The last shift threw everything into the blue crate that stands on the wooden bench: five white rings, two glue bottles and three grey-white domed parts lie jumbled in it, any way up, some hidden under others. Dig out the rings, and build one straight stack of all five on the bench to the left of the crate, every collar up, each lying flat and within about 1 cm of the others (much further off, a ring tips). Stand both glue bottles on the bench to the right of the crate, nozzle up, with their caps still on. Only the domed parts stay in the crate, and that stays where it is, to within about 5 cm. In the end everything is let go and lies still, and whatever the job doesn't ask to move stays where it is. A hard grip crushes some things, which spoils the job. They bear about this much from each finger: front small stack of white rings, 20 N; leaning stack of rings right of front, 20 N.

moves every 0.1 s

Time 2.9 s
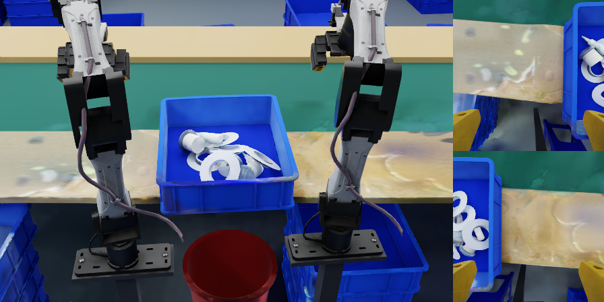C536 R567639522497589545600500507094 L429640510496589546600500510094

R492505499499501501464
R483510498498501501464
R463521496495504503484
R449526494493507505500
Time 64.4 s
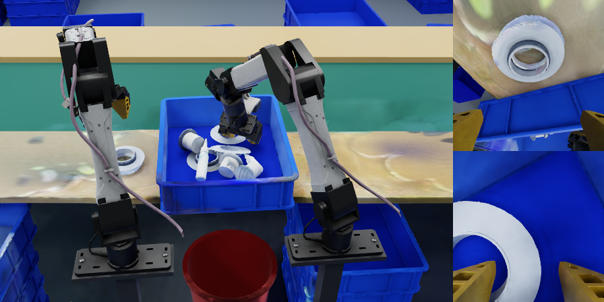C536 R512713557517592536591499458057 L430687532533594492530497595089

R498497502
R499497501
R500497500
R500495499
R500493498
R498486496
R498480493
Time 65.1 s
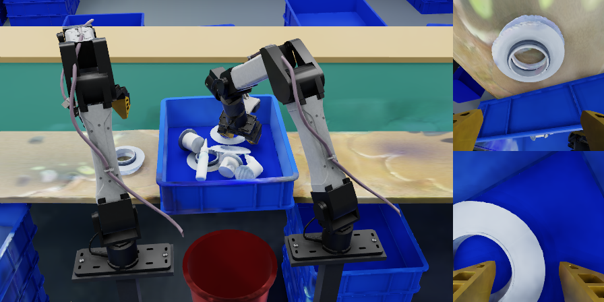C536 R512713557516592536591500459057 L430687532533594492530497595089

R496466489
R492452486
R488447490505500502500
R486446498508500504500
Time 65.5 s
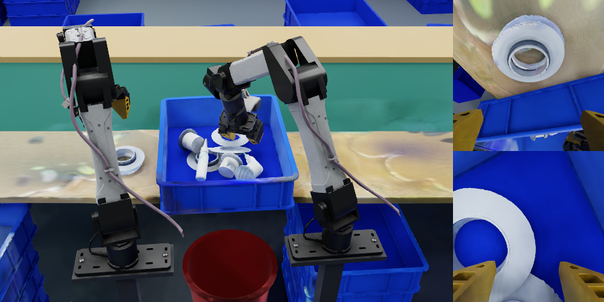C536 R513708550519594530591494459057 L430687532533594492530497595089

R488455505509501504500
R491464508508501504500
R493470508508501503500
R493472508507500503500
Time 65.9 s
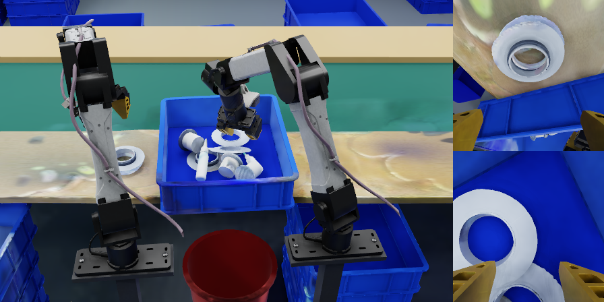C536 R512705549519593531591495459057 L430687532533594492530497595089

R493472508507500503500
R493472508507500503500
R494475507507500503500
R497483504505501502500
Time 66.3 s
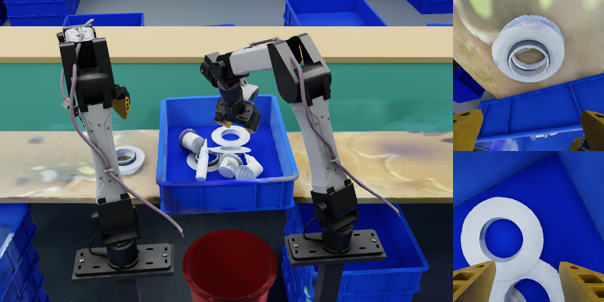C536 R510700551516593534591500459057 L430687532533594492530497595089

R500493502
hold
R502502500
hold
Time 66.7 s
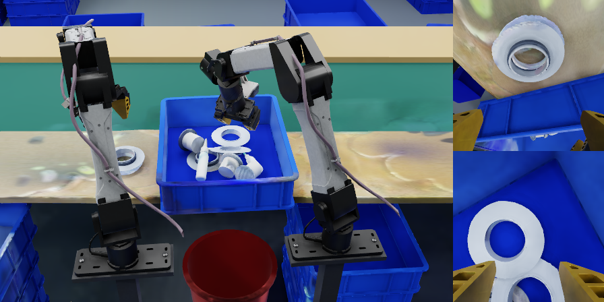C536 R510698551515592537591502458057 L430687532533594492530497595089

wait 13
R501506499498499499500
R503511499497499498500
R505519499496499497500
R507527500495499497500
R508534502494499497500
R509538501494499497500
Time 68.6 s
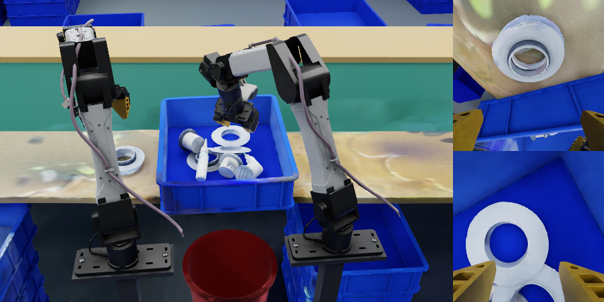C536 R509701553515592537591501459057 L430687532533594492530497595089

R511536501494499497500
R512533500494499497500
R510528499495499498500
R509526498495499498500
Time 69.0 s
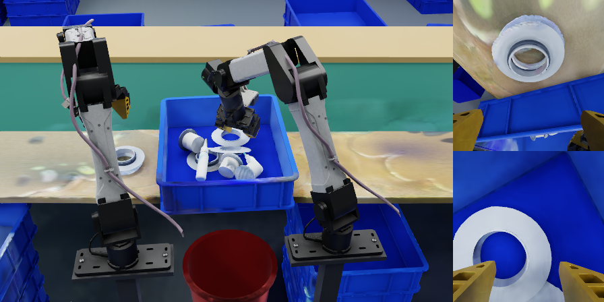C536 R510706555516592536591500458057 L430687532533594492530497595089

R509524496495499498500
R508522496495499498500
R508520495495499498500
R507518495495500498500
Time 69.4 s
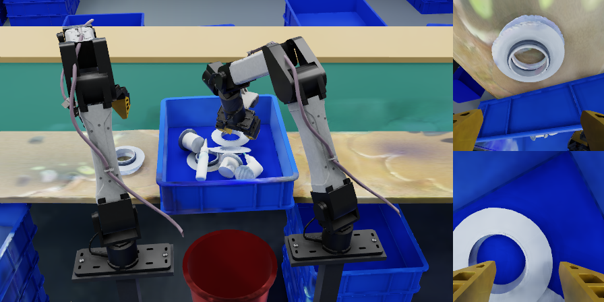C536 R511708555516592537591500459057 L430687532533594492530497595089

R507517494495500498500
R507517495495500498500
R507517495495500498500
R506514495496500499500
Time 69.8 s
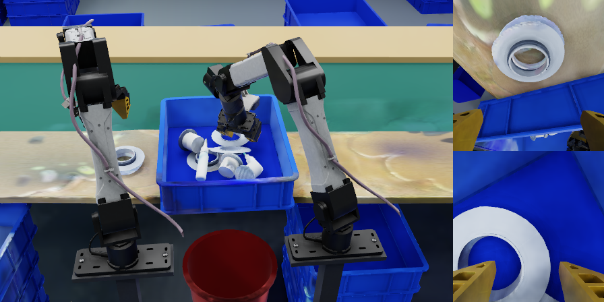C536 R512711555518592534591498459057 L430687532533594492530497595089

R504509496497499499500
R500503498
hold
hold
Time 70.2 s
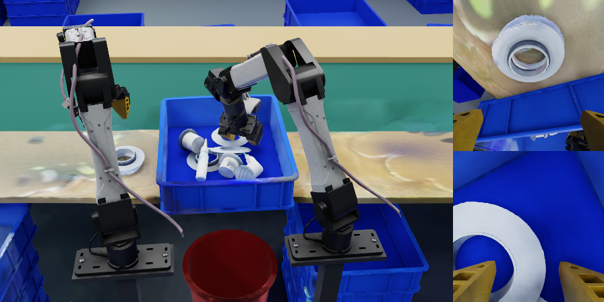C536 R513712554518593533591497459057 L430687532533594492530497595089

R499500500500500501495
R500500500500500500495
R500500500500500500495
R500500500500500500495
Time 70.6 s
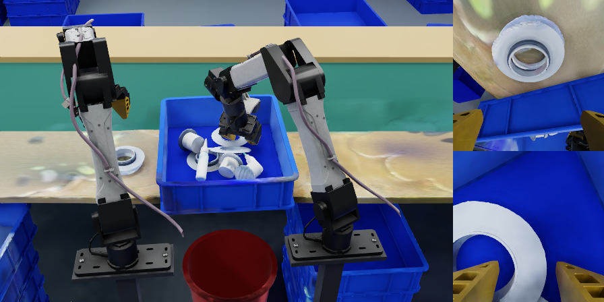C536 R512712554518593533591497459051 L430687532533594492530497595089

R500500500500500500495
R500500500500500500495
R500500500500500500495
R500500500500500500495
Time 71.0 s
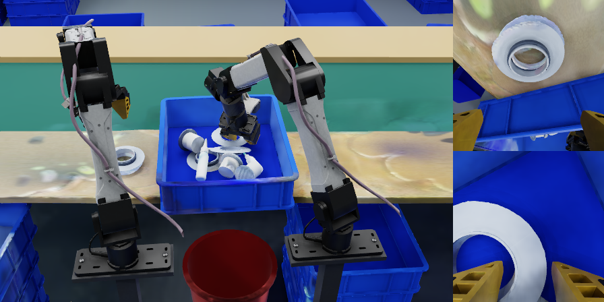C536 R512712554518593533591497459043 L430687532533594492530497595089

R500500500500500500495
R500500500500500500495
R500500500500500500495
R500500500500500500495
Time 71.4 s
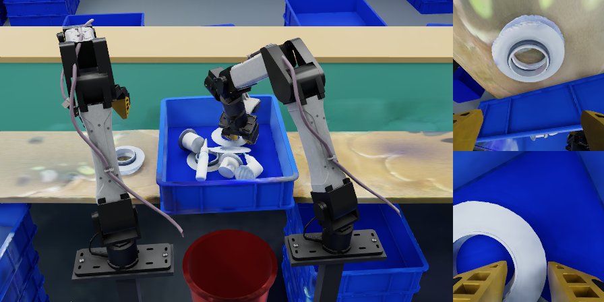C536 R512712554518593533591497459036 L430687532533594492530497595089

R500500500500500500495
R500500500500500500495
R501500500500500500495
R500500500500500500495
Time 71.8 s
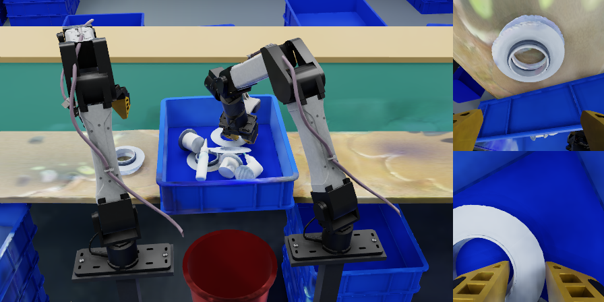C536 R512712554517593533591497459032 L430687532533594492530498595089

hold
hold
hold
R500500499499500500508
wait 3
R500497500 L507497500503502500500
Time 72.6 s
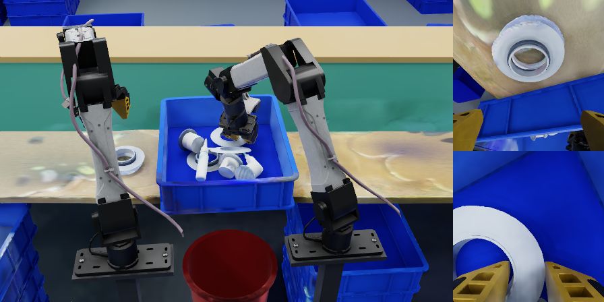C536 R512712554517593533591497459031 L430687532533594492530498595089

R500495500 L514493499507503499500
R499485500 L528483498518508497500
R499475500500500502500 L541468499529513496500
R495459498498498513500 L549459499537519494500
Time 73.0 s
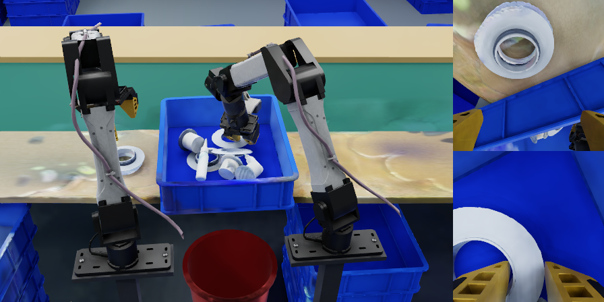C536 R514712551519594528591494460030 L437685532534594507537480591089

R491443498496497524500 L550460497540522492500
R486431497495496535500 L546468495539524492500
R479426498497495542500 L545472493538526492500
R474429494496493545500 L544473494538527493500
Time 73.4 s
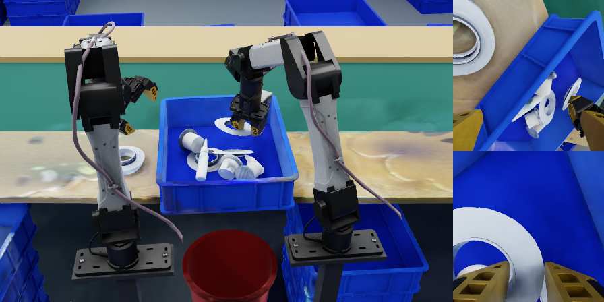C536 R515699547493599514590513459030 L449676533542582539553443562089

R473435489493491546500 L544472493539528494500
R472438487493491547500 L544472492539529495500
R471436486494491549500 L543473491539530495500
R471431483495491549500 L543474490539530496500
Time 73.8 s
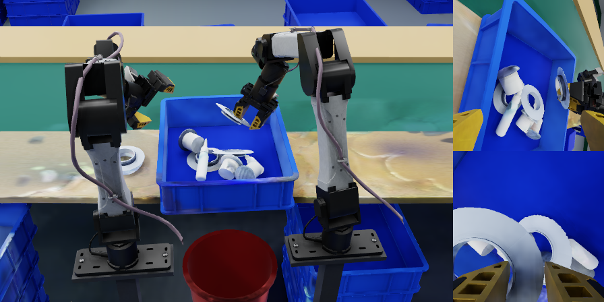C536 R512689541454588495580540456030 L460670534557559558563424516089

R471427481495491550500 L543475489538530497500
R472424480497492548500 L544474487538530497500
R473422480498493546500 L543474487538530498500
R477429484502495537500 L544475485537529498500
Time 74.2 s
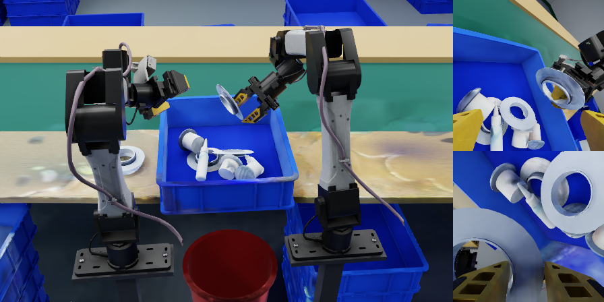C536 R507677532424561479562560449030 L472662535573532560560429464089

R481436489506496530500 L545476485536528499500
R487449495509498520500 L547479486533526499500
R492460499509499514500 L548485488529524499500
R496468501509500509500 L538494490519518500500
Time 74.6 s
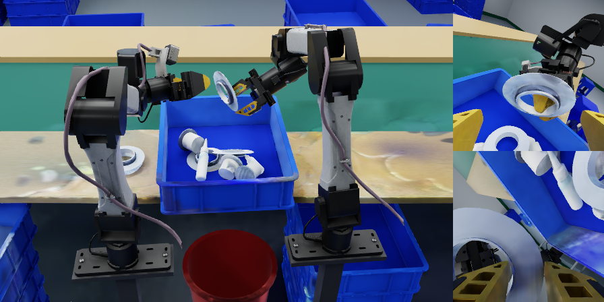C536 R504669530415548477552568449030 L487654533587510548546452426089

R497472502508500507500 L528499492511512500500
R498474502508500506500 L515499495506507500500
R498474502508500506500 L508499496503504500500
R498477502507500505500 L505499497502503501500
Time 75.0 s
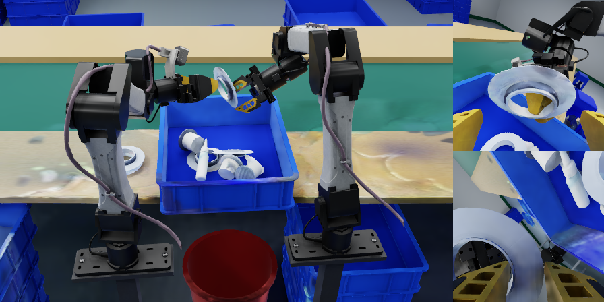C536 R503665530414545478550572452030 L491654533590508543542456420089

R499484502505500503500 L504499497502503501500
R499493501 L504498497502503500500
L504497497502502500500
L504497498
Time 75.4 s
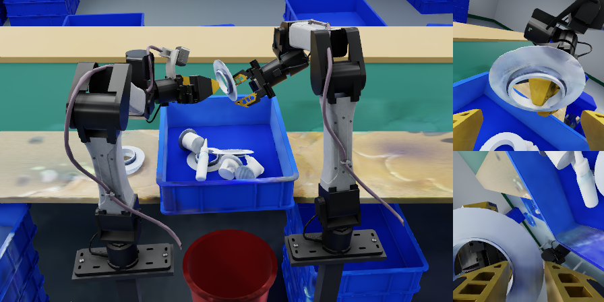C536 R503662530412544480548575454030 L492654532591508542541457420089

L503498499
L501498500
L500498500
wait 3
L502499501501501500500
L504499502
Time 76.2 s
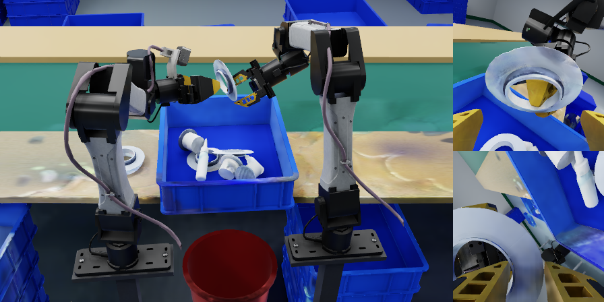C536 R503662530412544480548575454030 L493654532591508541540458419089

L508499503501503499500
L510498505501503499500
L511498506
L511496506
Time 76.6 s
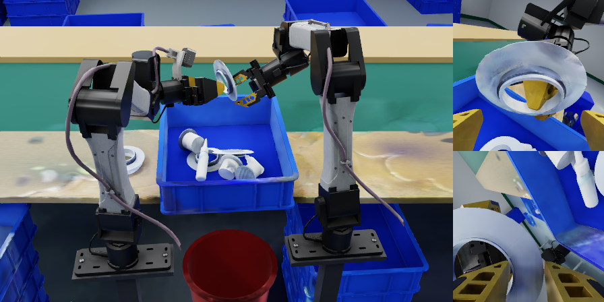C536 R503662530412544480548575454030 L496655532592507538537458417089

L510495507
L508495509
L506495510
L505495510500497499500
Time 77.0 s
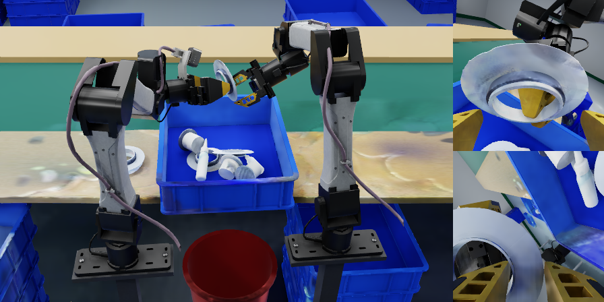C536 R503662530412544480548575454030 L499655533593507536535459416089

L504495509500497499495
L503496509499497499495
L501496508499497499495
L500495508499497499495
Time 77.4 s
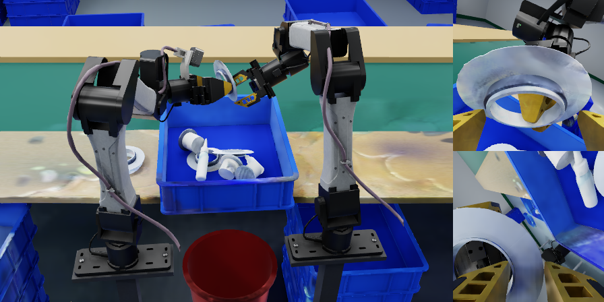C536 R503662530413544480548575454030 L500655533593507536536459416083

L500495507499497499495
L500495507
L499495507
L499497506
